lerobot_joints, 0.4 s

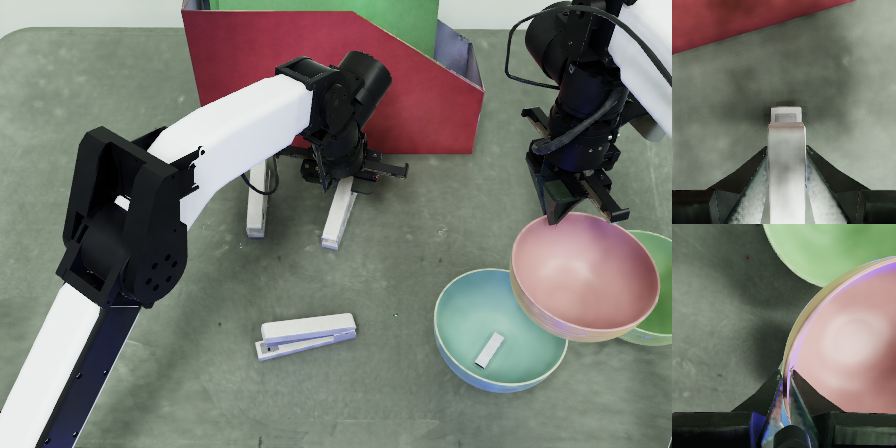R joints 13 106 104 -90 0 88, 327 -230 157, -9 -3 -100, -96 -26 10, 3. L joints -36 141 128 -55 -7 -19, 475 -7 36, 33 -10 -94, -26 -97 1, 21. Camera -111 -6 691, 62 1 -78, 2 -100 0
{"right_j1.pos": 12.9, "right_j2.pos": 106.4, "right_j3.pos": 103.5, "right_j4.pos": -90.0, "right_j5.pos": 0.2, "right_j6.pos": 87.6, "right_grip.pos": 4, "left_j1.pos": -35.8, "left_j2.pos": 141.4, "left_j3.pos": 127.8, "left_j4.pos": -55.5, "left_j5.pos": -7.5, "left_j6.pos": -18.7, "left_grip.pos": 24}

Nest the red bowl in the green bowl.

{"right_j1.pos": 6.5, "right_j2.pos": 107.8, "right_j3.pos": 105.3, "right_j4.pos": -90.5, "right_j5.pos": 2.9, "right_j6.pos": 63.3, "right_grip.pos": 0, "left_j1.pos": -35.7, "left_j2.pos": 142.3, "left_j3.pos": 130.8, "left_j4.pos": -58.7, "left_j5.pos": -7.6, "left_j6.pos": -19.6, "left_grip.pos": 48}
